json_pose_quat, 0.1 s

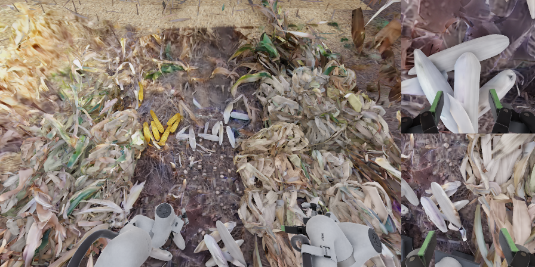R 350 -415 587, 24 37 -90, 10 -93 -36, 91. L 356 192 344, -3 7 -100, -90 -44 0, 70. Camera 146 -10 1547, 61 4 -79, 6 -100 0
{"right": {"position": [0.350, -0.415, 0.587], "rotation": [0.189, -0.973, -0.026, -0.129], "gripper": 0.091}, "left": {"position": [0.356, 0.192, 0.344], "rotation": [0.021, -0.849, 0.527, 0.033], "gripper": 0.070}}

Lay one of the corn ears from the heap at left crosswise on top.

{"right": {"position": [0.351, -0.414, 0.586], "rotation": [0.189, -0.973, -0.027, -0.128]}, "left": {"position": [0.354, 0.193, 0.343], "rotation": [0.021, -0.849, 0.526, 0.033], "gripper": 0.071}}
